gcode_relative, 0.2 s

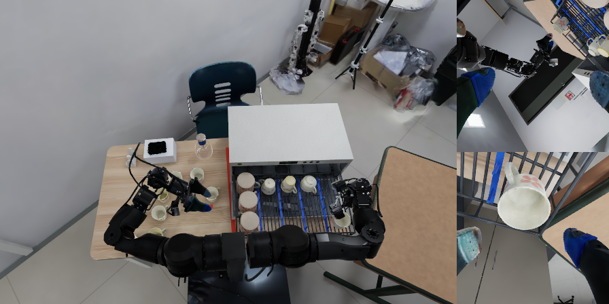R 157 -453 201, -14 -8 -99, 34 -94 3, 76. L 187 80 364, -34 -84 -43, 75 3 -66, 90. Camera -129 16 1263, 50 -2 -87, -7 -100 -2

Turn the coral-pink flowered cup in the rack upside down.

T1 G91 G1 X-1.1 Y0.0 Z-1.5 A-0.1 B0.3 C-0.5 S76.7
T2 G91 G1 X0.0 Y0.0 Z0.0 A0.0 B0.0 C0.0 S91.4
